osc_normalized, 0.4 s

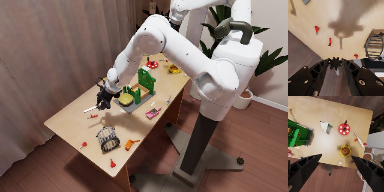R 443 -322 292, 18 0 -98, 16 -99 3, 87. L 533 363 156, 45 34 -83, -83 51 -24, 37. Camera -54 745 856, 41 -59 -69, -82 -57 0

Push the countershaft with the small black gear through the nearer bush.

[0.000, 0.000, 0.000, 0.000, 0.000, 0.000, -0.99, -0.014, -0.049, 0.280, 0.100, -0.027, -0.448, 1.00]
